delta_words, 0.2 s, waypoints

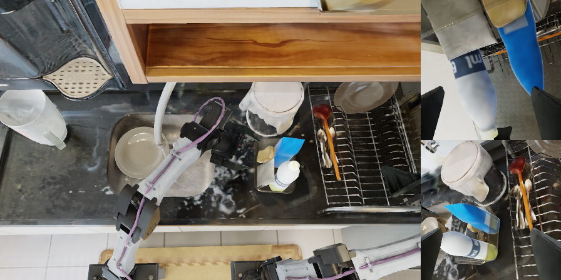R 459 748 209, -16 25 95, 85 53 1, 87. L 124 940 325, 66 75 2, 32 -30 90, 86. Camera 1291, 0 93 36, 100 0 0

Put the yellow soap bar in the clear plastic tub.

R close 1 L left 12 down 8 near 8 tipaway 3 cw 2 tipleft 4 open 1
